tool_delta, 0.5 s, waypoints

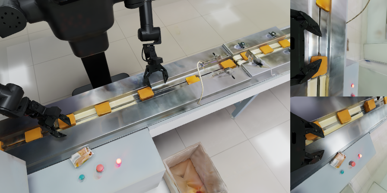R -427 1015 402, 43 90 -10, -18 -2 -98, 59. L 88 1037 699, 26 74 -62, -91 -2 -41, 94. Camera 1087, 0 85 52, 100 0 0

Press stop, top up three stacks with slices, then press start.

R560593514472507553441 L494367507495496496501
